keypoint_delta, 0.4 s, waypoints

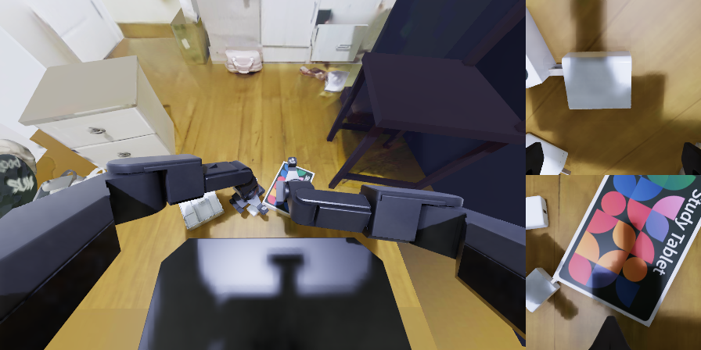R 91 553 255, -1 90 43, 100 1 1, 0. L -60 670 258, 0 100 1, -72 0 -69, 85. Base. Camera 761, 0 86 50, 100 0 0

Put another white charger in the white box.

R500500500500500500500500500 L512514502501500494505499504
